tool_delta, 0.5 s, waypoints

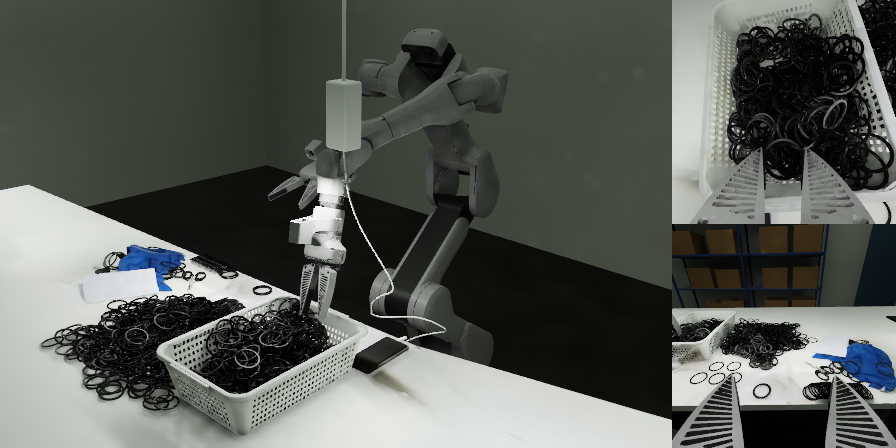R -150 662 2018, -62 38 -69, -74 2 67, 119. L -52 744 1462, -16 93 -33, -66 15 74, 50. Camera 879, 0 34 94, 100 0 0

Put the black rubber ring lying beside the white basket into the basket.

L505512476501501500515
